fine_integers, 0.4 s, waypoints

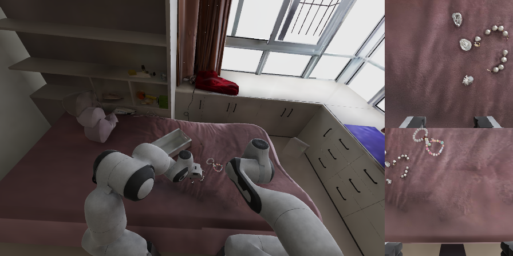R 337 -280 356, 4 2 -100, -1 -100 -2, 78. L 419 24 141, 5 -4 -100, -3 -100 4, 40. Camera -111 -7 1148, 71 1 -71, 4 -100 3
33712,-27966,35599,-31237,122,-577,7770,41927,2392,14124,31040,-389,777,3998

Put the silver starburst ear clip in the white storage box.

33711,-27966,35598,-31237,122,-577,7770,44552,-2141,6770,31160,-389,597,4160
